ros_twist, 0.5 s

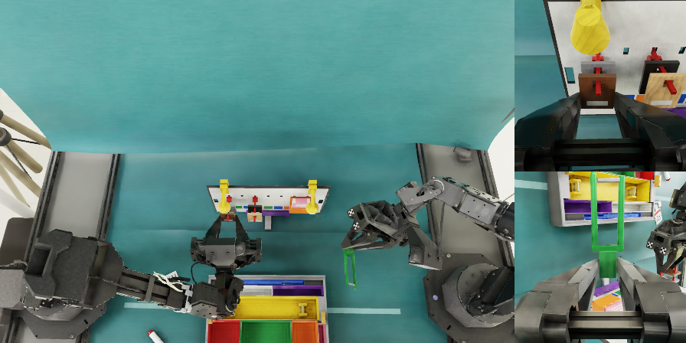R 77 -173 204, -32 61 -72, 1 76 64, 15. L 155 87 119, 97 0 -25, 0 -100 0, 30. Camera -147 -4 1031, 42 3 -91, 2 -100 -2

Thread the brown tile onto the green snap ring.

right_twist: {linear: {x: 0.000, y: 0.000, z: 0.000}, angular: {x: 0.00, y: 0.00, z: 0.00}}
right_gripper: {position: 0.000}
left_twist: {linear: {x: -0.021, y: 0.000, z: 0.005}, angular: {x: 0.00, y: 0.00, z: 0.00}}
left_gripper: {position: 0.021}
